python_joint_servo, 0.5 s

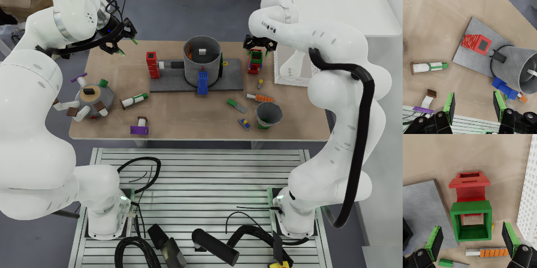R joints -1 26 17 -90 -8 113 25, 658 -263 105, -1 0 -100, -10 -100 0, 82. L joints 6 -21 -12 -122 -22 115 -29, 504 288 302, 23 -28 -93, 50 -78 36, 56. Camera -192 25 1009, 43 -2 -91, 0 -100 2
right.servo_j([-0.012, 0.453, 0.298, -1.565, -0.135, 1.981, 0.430])
right.gripper.move(0.082)
left.servo_j([0.112, -0.370, -0.202, -2.136, -0.387, 2.015, -0.509])
left.gripper.move(0.056)

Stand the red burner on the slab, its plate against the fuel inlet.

right.servo_j([-0.008, 0.471, 0.291, -1.596, -0.143, 2.034, 0.434])
right.gripper.move(0.078)
